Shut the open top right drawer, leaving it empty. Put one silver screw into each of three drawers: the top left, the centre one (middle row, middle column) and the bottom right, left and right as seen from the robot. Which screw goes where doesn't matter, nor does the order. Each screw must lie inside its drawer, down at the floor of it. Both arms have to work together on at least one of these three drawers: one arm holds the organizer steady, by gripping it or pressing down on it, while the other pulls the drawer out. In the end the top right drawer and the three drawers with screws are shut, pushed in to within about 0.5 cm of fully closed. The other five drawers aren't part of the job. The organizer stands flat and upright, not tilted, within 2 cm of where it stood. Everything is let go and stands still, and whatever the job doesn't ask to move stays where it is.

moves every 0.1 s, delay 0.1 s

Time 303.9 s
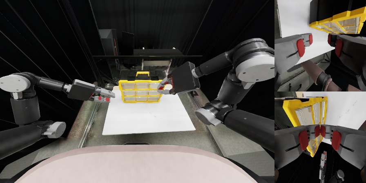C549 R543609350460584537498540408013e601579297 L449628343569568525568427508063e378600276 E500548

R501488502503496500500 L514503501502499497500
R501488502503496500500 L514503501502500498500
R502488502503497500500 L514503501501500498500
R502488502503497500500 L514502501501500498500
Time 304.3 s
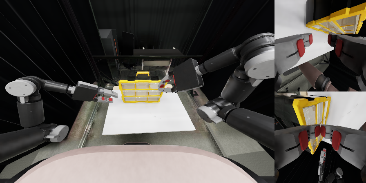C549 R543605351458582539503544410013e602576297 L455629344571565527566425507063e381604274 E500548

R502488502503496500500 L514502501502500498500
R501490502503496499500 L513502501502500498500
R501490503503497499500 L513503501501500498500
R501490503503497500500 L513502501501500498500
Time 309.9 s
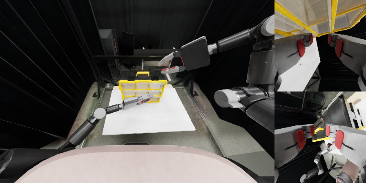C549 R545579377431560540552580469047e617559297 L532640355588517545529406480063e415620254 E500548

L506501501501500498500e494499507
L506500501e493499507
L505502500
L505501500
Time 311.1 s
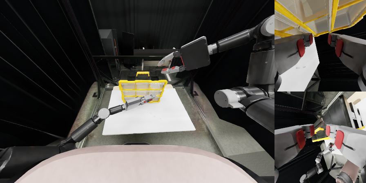C549 R545579377431560540552580469047e617559297 L538640356588513545525406478063e413619258 E500548

L502501501
L503500501
L502500500
L502500500
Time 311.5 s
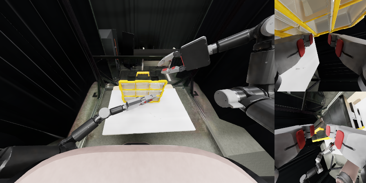C549 R545579377431560540552580469047e617559297 L538641356588513545525406478063e413618259 E500548

L503501500
L503500500
L502500500501500499500e496498506
Le496498505
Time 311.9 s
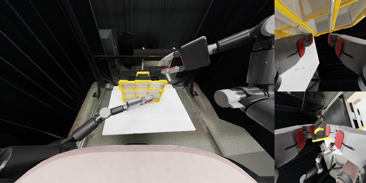C549 R545579377431560540552580469047e617559297 L540641356588512545524406477063e414618260 E500548

hold
hold
hold
R500507500e499505500 L500507500e500507501
R500514500e499512500 L500514500e500514501
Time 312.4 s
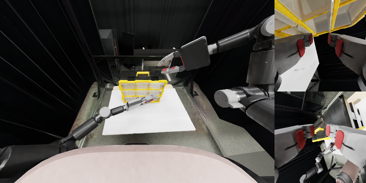C549 R545579377431560540552580470047e617560297 L540641356588511545524406477063e413618261 E500548

R500519500e500516500 L500518500e500518500
R500513500e500510500 L500512500e500512500
R500506500e500503500 L500506500e500506500
R500503500e499500500 L500503500e500504500
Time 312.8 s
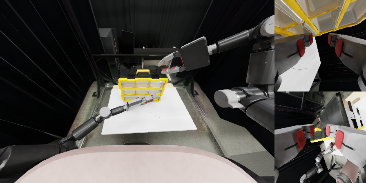C549 R546579375431560540552580469047e617560295 L541642354589511545524406476063e413618260 E500548

R500503500e499500500 L500503500e500505500
R499503500e500500500 L500503500e499506500
R500503500e500501500 L500503500e500505500
R500503500e499500500 L500503500e500504500
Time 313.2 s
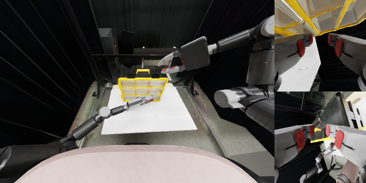C549 R546579375431560540552580469047e617560295 L541641354589511545524406476063e413618260 E500548

R500503500e499501500 L500503501e499505500
R500503500e500501500 L500504500e499506500
R500504500e500501500 L500504500e500505500
R500504500e499501500 L500503500e500504500
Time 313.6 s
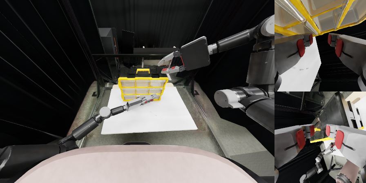C549 R546579375431560540552580469047e617560295 L541642354589511545524406476063e413618260 E500548

R500504500e499500500 L500503500e499505500
R500502500e500500500 L500503500e499506500
R500503500e500501500 L500503500e500505500
R500503500e499501500 L500503500e500504500
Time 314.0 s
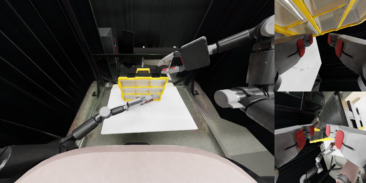C548 R550578377431560540552580469047e621559296 L545641355589511545524406476063e417617261 E500548

R500503500e499501500 L500503500e500505500
R500503499e500501500 L500503500e499506500
R500504500e500501500 L500503499e500505500
R500503500e499500500 L500503500e500504500
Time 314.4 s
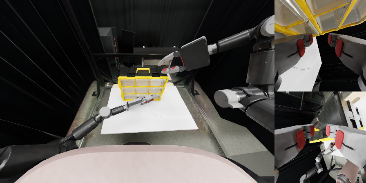C548 R550578377431560540552580469047e621559296 L545641355589511545524406476063e417617261 E500548

R500502500e499499500 L500502500e500504500
Re500498500 Le499504500
Re500498500 Le499504500
Re499498500 Le500504500
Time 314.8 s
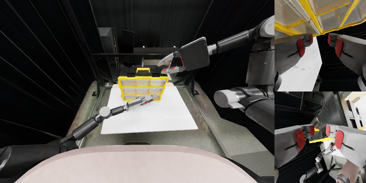C548 R550579377431560540552580469047e621560296 L545642355589511545524406476063e417617261 E500548

Re499498500 Le500504500
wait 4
R501504500 L501501501
R501506500 L502502502
R501507500 L502502502
R502506500 L501502502
R502506499 L501501502
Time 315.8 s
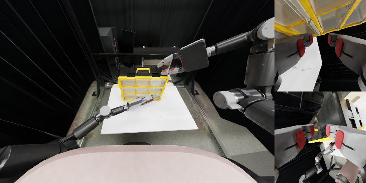C548 R551581376431560540552580469047e621562296 L545642356589511545524406476063e418617262 E500548

R501505500 L501501501
R501505500 L501501501
R501504500 Le497498506
R501503500 L501502502e497498507
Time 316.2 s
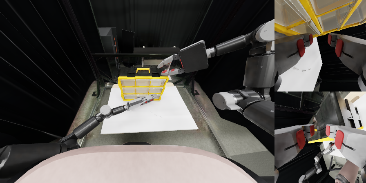C548 R551582376431560540551580469047e622563295 L546642356589511545524406476063e418616263 E500548

R501502500 L502503501
R500502500 L502502502
R500502500 L502501502
R500503500 L501501502
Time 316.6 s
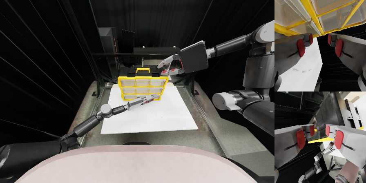C548 R551582376431560540551580469047e622564295 L546643357589511545524406476063e418615265 E500548

R500503500 L501501502
hold
L501501501
R500502500 L501502501
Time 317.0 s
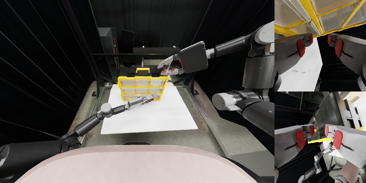C548 R551583376431560540551580469046e622564295 L547643358589511545524406476063e419614265 E500548

R500502500 L501502502e499497506
R500502501 L501501502e498497507
R499503500 L500502502
R499503500 L501502502499500500500
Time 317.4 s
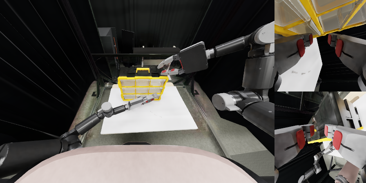C548 R551583376431560541551580469045e622565295 L547643358589511545524406476063e419613267 E500548

R500502500 L501501502
hold
R499501501500499499505
R499501501500499499505
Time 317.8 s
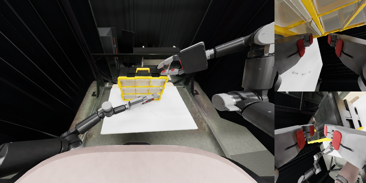C548 R551584376431560540551580469045e622565295 L548644359589512545524406477063e420613268 E500548

hold
hold
hold
R499502500 L499501503
R500502500 L500501505
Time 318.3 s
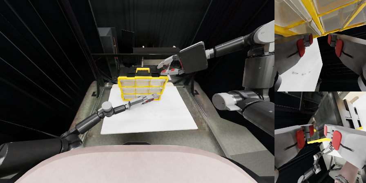C548 R551584376431560540552580469047e622564295 L548644359589512544524406477063e420613268 E500548

R500502500 L500499506
R499503500 L500500506
R499502500 L500501504
L500498502
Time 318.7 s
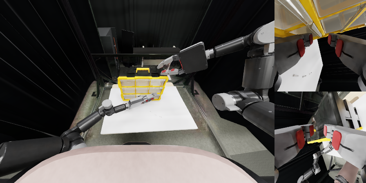C548 R551584376431560540552580470046e622564295 L548644361589512544524406477063e422611269 E500548

L499496501e492499505
L499496500e491499506
L499498500
L499498500
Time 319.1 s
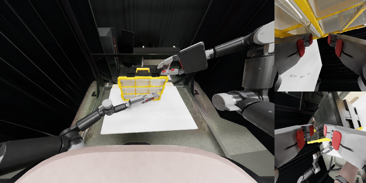C548 R551584376431560540552580470046e622564295 L548642361589512544524405478063e420611271 E500548

R499502500 L499498500
R499502500 L499498500
hold
L499499500
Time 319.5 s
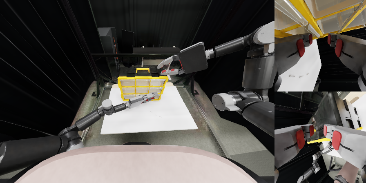C548 R551584376431560540552580470046e622565295 L548641361589512544523405478063e418611271 E500548

L499498500
L499498500
L499498500
L500497501
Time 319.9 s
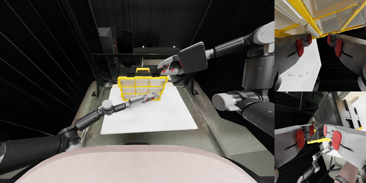C548 R551584376431560540552580470046e622565295 L548641360589512544523405478063e417610272 E500548

L500498500
L499497500
L499498501
L499498501
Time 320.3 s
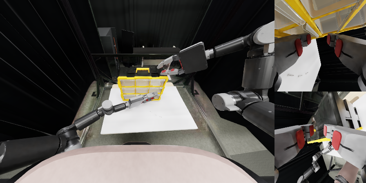C548 R551584376431560540552580470046e622565295 L548640360589512544524405479063e416610273 E500548

L499498501
hold
hold
hold
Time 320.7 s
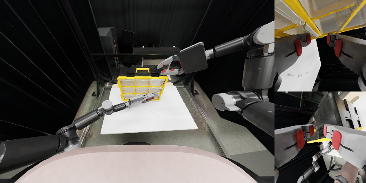C548 R551584376431560540552580470046e622565295 L548640360589512544524405479063e415610273 E500548

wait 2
L499501496
L499501493
L499501489
L500501486
L500502484
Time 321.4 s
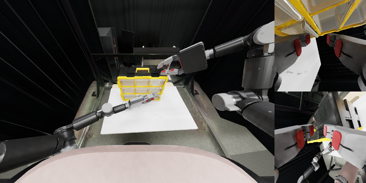C548 R551584376431560540552580469046e622565295 L548640357589512544524405478063e411610274 E500548

L499501485
L500502485
L500501485
L499501486
